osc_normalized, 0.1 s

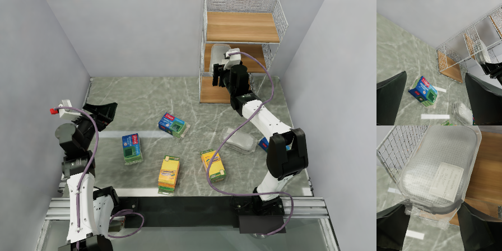R 518 -156 278, 96 20 -18, 20 -98 1, 65. L 295 295 312, 99 -15 -2, -8 -67 73, 85. Camera -170 0 974, 51 -1 -86, 0 -100 1

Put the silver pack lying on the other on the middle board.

[0.088, -0.004, -0.019, 0.004, 0.000, 0.002, -0.04, 0.000, 0.000, 0.000, 0.000, 0.000, 0.000, -1.00]
